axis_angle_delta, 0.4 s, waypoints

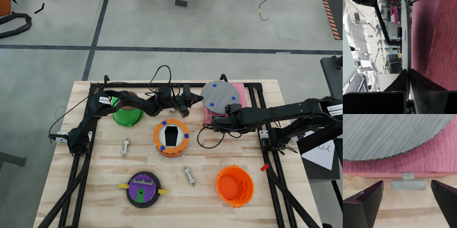R 95 -255 105, 49 -2 -87, -4 -100 0, 59. L 204 -127 144, 13 -99 -1, 0 1 -100, 4. Camera -254 5 919, 44 1 -90, -1 -100 -2

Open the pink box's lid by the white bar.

right position: 0.0 0.0 0.0; rotation: 0.12 -0.80 0.59 0.1; gripper: 0.0
left position: -0.1 1.9 1.8; rotation: -0.05 -0.04 -1.00 1.9; gripper: 0.0
